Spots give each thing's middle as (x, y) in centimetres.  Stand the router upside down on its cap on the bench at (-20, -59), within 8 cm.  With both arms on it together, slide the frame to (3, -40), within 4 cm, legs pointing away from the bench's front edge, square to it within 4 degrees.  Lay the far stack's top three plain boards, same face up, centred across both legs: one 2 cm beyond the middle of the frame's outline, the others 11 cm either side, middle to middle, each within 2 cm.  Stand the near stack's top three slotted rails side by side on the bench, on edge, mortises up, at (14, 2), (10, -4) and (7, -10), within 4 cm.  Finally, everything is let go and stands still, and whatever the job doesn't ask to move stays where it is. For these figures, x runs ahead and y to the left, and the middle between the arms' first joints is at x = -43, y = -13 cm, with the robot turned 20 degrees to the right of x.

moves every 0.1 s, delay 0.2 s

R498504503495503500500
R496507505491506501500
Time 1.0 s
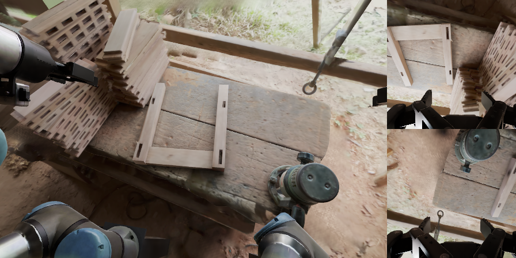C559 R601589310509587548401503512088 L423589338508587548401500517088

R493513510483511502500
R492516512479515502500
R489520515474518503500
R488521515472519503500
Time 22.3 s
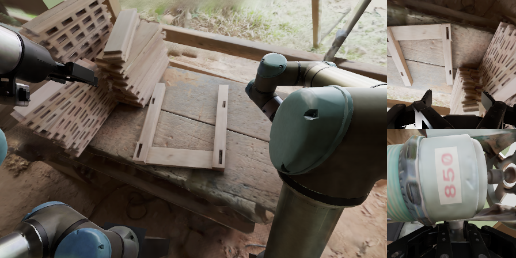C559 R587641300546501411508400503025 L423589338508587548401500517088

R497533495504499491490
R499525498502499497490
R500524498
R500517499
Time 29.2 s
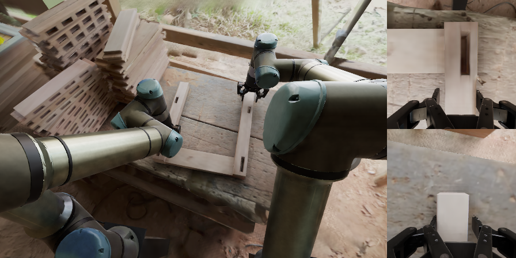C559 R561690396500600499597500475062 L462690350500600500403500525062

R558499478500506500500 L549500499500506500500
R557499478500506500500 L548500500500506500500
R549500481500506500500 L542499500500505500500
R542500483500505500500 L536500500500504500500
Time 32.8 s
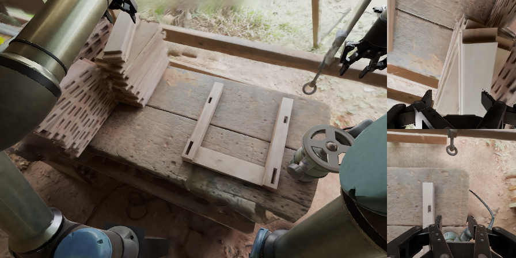C559 R622621362499600500593500462050 L425602431502595532400500506087

R504494495 L483501507
R502497498 L492500503
hold
hold
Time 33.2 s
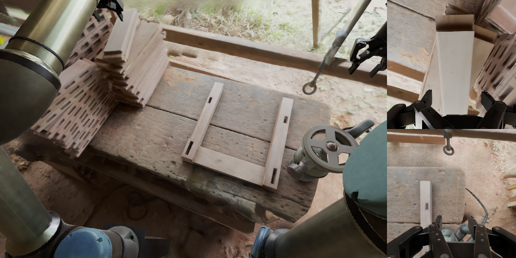C559 R625617360499600500593500462050 L413603436501594534400500504087

L500508506
L500516512500499500500
L500528521
L499533525500498500500
L499532523
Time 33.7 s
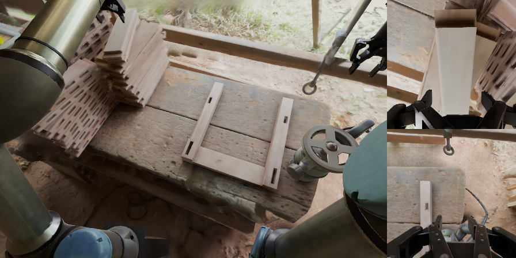C559 R625617360500600500593500462050 L414607439501594534400500503087

L499526518
L500519511
L500517508
L500514505
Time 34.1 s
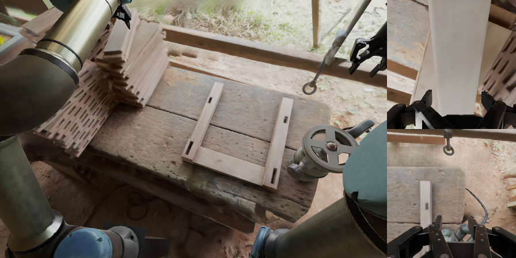C559 R625617360500600500593500462050 L414617447501594534400500502087

L499514505
L499509503500499500460
L499506502500499500460
L500503500500500500460
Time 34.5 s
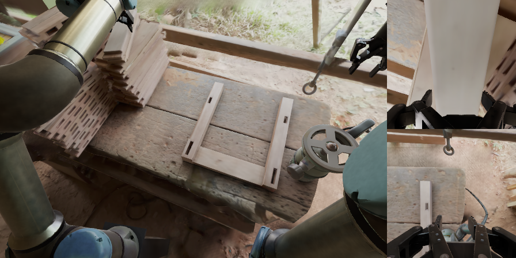C559 R625617360500600500593500462050 L414622449501594534400500502087

L500502500499500500460
L500502500499500500460
L500502500499500500460
hold
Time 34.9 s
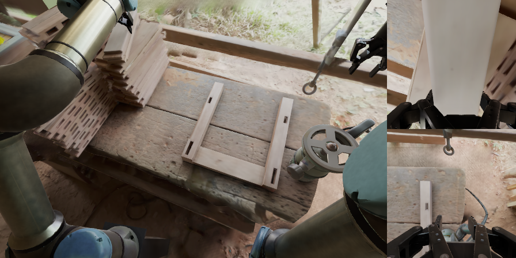C559 R625617360500600500593500462050 L414623449500594534400500501078

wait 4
L501490499
L501478499
L514468493500503500490
L527467486501506500490
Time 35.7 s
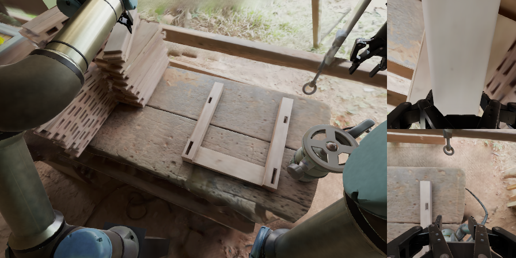C559 R625617360500600500593500462050 L414621449500594533400500502078

L548477474501511500490
L557486467501513500490
L565496464500517500490
L565498466501518500490
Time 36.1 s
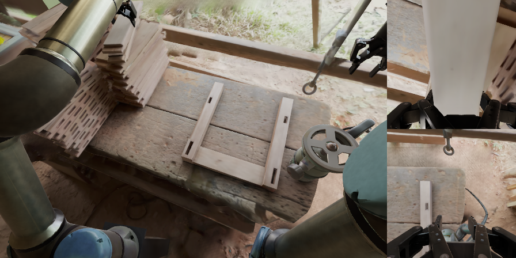C559 R625617360500600500593500462050 L425613442503594533401500511078

L566505468501522500490
L566510469501524499490
L565517472500529499490
L564520474500531499490
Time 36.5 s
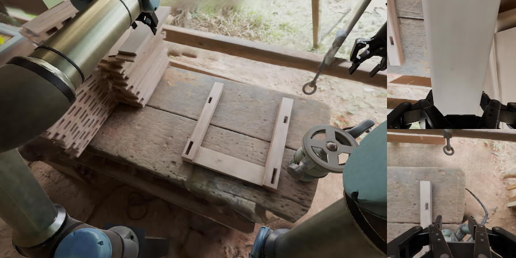C559 R625617360500600500593500462050 L449615430511594531406500535078

L564523476501532500490
L564524476501532500490
L564525476501532500490
L564527475500533500490
